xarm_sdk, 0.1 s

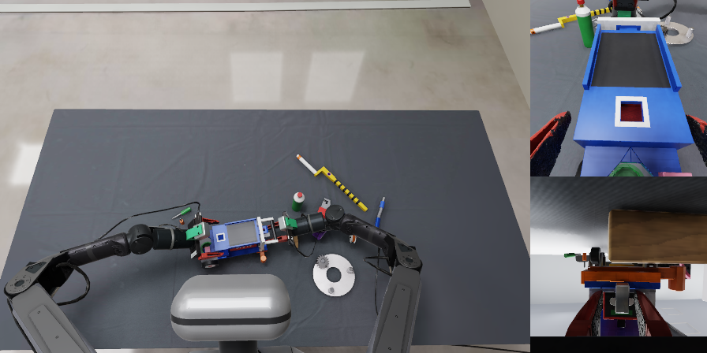R 423 -71 54, -14 95 -27, -99 -15 -2, 36. L 395 92 122, 15 -85 -50, -99 -17 -1, 96. Camera 65 -30 1208, 45 -3 -89, -3 -100 2
right.set_servo_cartesian([422.9, -70.6, 53.9, -176.4, 74.2, -78.1])
right.set_gripper_position(316)
left.set_servo_cartesian([394.9, 92.1, 122.3, -179.3, -59.7, -81.1])
left.set_gripper_position(836)

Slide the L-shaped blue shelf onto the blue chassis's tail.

right.set_servo_cartesian([422.3, -72.7, 54.8, -177.3, 74.5, -78.6])
right.set_gripper_position(320)
left.set_servo_cartesian([394.2, 94.0, 121.0, -179.6, -58.9, -81.0])
left.set_gripper_position(849)
